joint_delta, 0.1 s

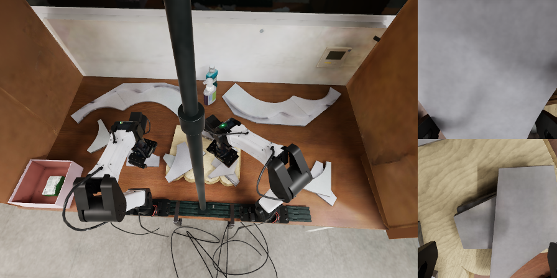R joints 41 92 66 -63 0 81, 209 -66 100, -1 0 -100, -62 -78 0, 83. L joints 2 70 51 -70 -1 -71, 186 257 113, 1 1 -100, 96 -30 1, 75. Camera -147 -30 916, 48 3 -87, 5 -100 -1

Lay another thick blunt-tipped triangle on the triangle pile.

R322408431493510276499 L221544553516501206459
